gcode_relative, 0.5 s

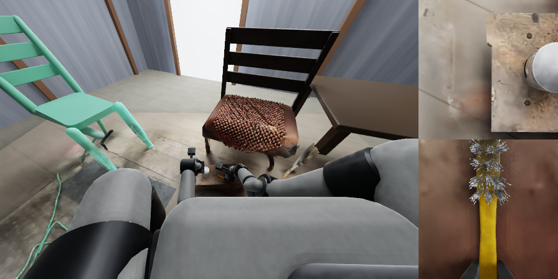R 480 -59 14, 13 29 -95, 92 -40 0, 9. L 470 156 163, 49 2 -87, 4 -100 0, 89. Base. Camera 61 60 833, 70 0 -72, 0 -100 0

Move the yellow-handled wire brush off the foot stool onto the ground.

T1 G91 G1 X0.5 Y-0.3 Z11.4 A-0.1 B-0.6 C-0.3 S0.0
T2 G91 G1 X0.1 Y-0.9 Z-2.5 A0.3 B-0.2 C-0.3 S89.0
